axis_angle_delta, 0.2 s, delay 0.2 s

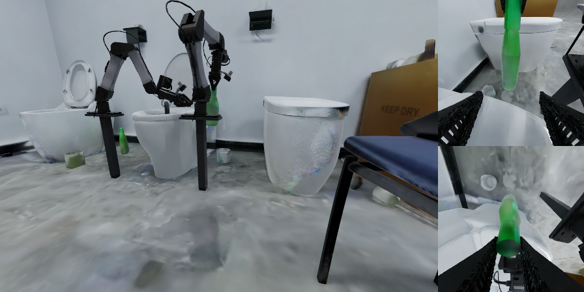R 214 -317 568, 10 16 -98, -98 -16 -13, 35. L 182 -173 475, 29 -89 -35, -96 -28 -8, 90. Camera -867 -641 527, 93 25 -28, 26 -97 0

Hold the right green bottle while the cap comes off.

right position: -0.9 -0.2 4.2; rotation: 0.25 -0.40 -0.88 9.9; gripper: 0.0
left position: 1.8 -5.3 2.3; rotation: -0.53 -0.82 0.22 17.8; gripper: 9.1
